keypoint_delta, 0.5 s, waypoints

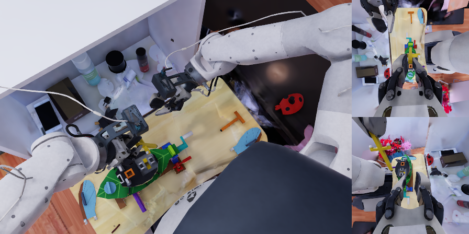R -59 815 275, -73 44 -52, -52 14 84, 22. L -100 758 158, 54 79 30, 55 -6 -83, 10. Camera 1150, 0 95 30, 100 0 0

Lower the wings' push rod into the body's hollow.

R466617494498501500497506509 L532549503430540475441537460
